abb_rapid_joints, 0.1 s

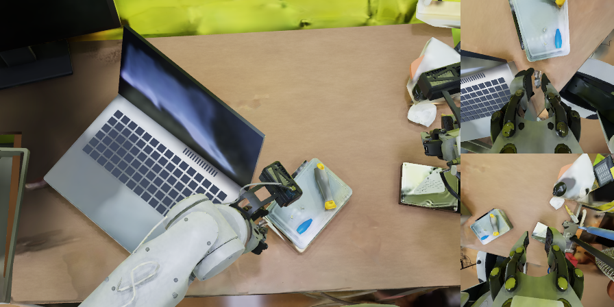R joints -80 -33 85 -106 -35 12 65, 446 -394 199, 50 5 -86, 9 -100 0, 33. L joints 45 -82 -24 -78 54 -9 -60, 383 -83 89, 17 -40 -90, -92 -40 0, 12. Camera 189 12 1085, 32 -7 -94, -22 -97 0
T_ROB_R: MoveAbsJ [-80.0,-32.6,84.7,-105.8,-34.7,12.1,65.3], vmax, fine, tool0;
T_ROB_R: g_MoveTo 32.7;
T_ROB_L: MoveAbsJ [44.6,-81.5,-23.7,-78.3,53.9,-8.7,-60.3], vmax, fine, tool0;
T_ROB_L: g_MoveTo 12.4;

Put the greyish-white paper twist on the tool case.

T_ROB_R: g_MoveTo 33.2;
T_ROB_L: MoveAbsJ [42.2,-88.3,-23.2,-70.2,54.5,-8.4,-59.3], vmax, fine, tool0;
T_ROB_L: g_MoveTo 0.0;
